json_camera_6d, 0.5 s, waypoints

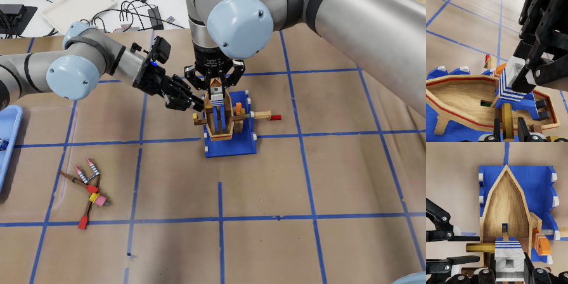R 9 -123 626, 7 49 87, 99 -11 -2, 31. L -38 -100 663, 82 40 40, 5 66 -75, 23. Camera 698, -5 -41 -91
{"right": {"position": [0.009, -0.123, 0.626], "rotation": [-0.081, -0.863, 0.499, 0.994, -0.107, -0.023], "gripper": 0.031}, "left": {"position": [-0.038, -0.100, 0.663], "rotation": [0.564, -0.639, -0.523, 0.045, 0.657, -0.753], "gripper": 0.023}}

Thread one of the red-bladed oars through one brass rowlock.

{"right": {"position": [0.009, -0.123, 0.626], "rotation": [-0.081, -0.863, 0.499, 0.994, -0.107, -0.023], "gripper": 0.001}, "left": {"position": [-0.121, -0.087, 0.649], "rotation": [0.563, -0.783, -0.264, 0.295, 0.489, -0.821], "gripper": 0.023}}
